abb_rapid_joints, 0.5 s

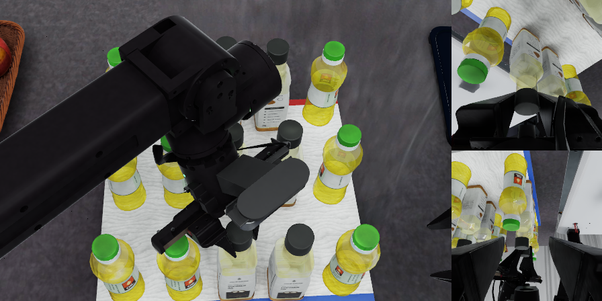R joints -7 68 74 -92 -41 -88, 185 -213 249, 9 65 -76, -99 12 -1, 50. L joints -45 116 117 -91 24 92, 214 -14 198, -32 -28 -91, 67 -74 -1, 29. Camera -2 2 760, 51 0 -86, 1 -100 0
T_ROB_R: MoveAbsJ [-6.7,67.6,73.7,-92.1,-40.8,-87.9], vmax, fine, tool0;
T_ROB_R: g_MoveTo 50.2;
T_ROB_L: MoveAbsJ [-44.6,116.0,116.7,-90.9,24.2,91.9], vmax, fine, tool0;
T_ROB_L: g_MoveTo 29.3;

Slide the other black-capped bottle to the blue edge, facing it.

T_ROB_R: g_MoveTo 50.1;
T_ROB_L: MoveAbsJ [-44.5,115.0,122.1,-93.8,23.9,83.6], vmax, fine, tool0;
T_ROB_L: g_MoveTo 50.0;
